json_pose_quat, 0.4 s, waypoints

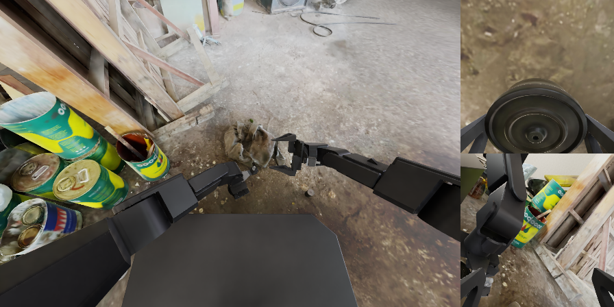R 497 -132 299, 0 100 0, 71 0 70, 99. L 444 -6 83, -2 -13 -99, -90 -43 7, 82. Base. Camera 217 26 785, 50 0 -86, 0 -100 0
{"right": {"position": [0.497, -0.132, 0.299], "rotation": [0.273, -0.275, -0.653, -0.650], "gripper": 0.099}, "left": {"position": [0.444, -0.006, 0.083], "rotation": [0.060, 0.845, -0.531, 0.029], "gripper": 0.082}, "base": [0.000, 0.000, 0.000]}

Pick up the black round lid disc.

{"right": {"position": [0.501, -0.129, 0.294], "rotation": [0.262, -0.286, -0.657, -0.646], "gripper": 0.100}, "left": {"position": [0.459, -0.005, 0.151], "rotation": [0.250, 0.832, -0.484, 0.106], "gripper": 0.041}, "base": [0.000, 0.000, 0.001]}
